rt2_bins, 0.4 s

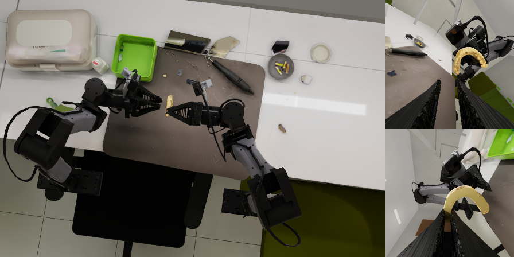R 238 -12 228, -1 100 -1, 14 -1 -99, 11. L 269 40 162, 2 -100 -2, -75 -3 66, 32. Camera 49 -103 1337, 13 2 -99, 13 -99 0

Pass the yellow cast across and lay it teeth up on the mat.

0 128 128 128 128 127 128 255 128 127 128 128 128 128 168
